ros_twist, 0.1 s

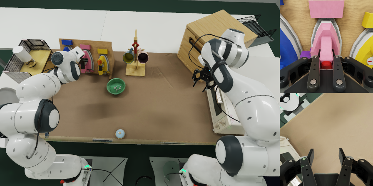R 439 -362 275, -29 18 -94, 62 78 -4, 58. L 721 415 156, 64 -3 -77, -5 -100 0, 25. Camera -28 -24 1046, 48 1 -88, 3 -100 1

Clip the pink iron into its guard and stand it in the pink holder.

right_twist: {linear: {x: 0.000, y: 0.000, z: 0.000}, angular: {x: 0.00, y: 0.00, z: 0.00}}
right_gripper: {position: 0.058}
left_twist: {linear: {x: -0.013, y: 0.001, z: -0.020}, angular: {x: 0.00, y: 0.00, z: 0.00}}
left_gripper: {position: 0.000}
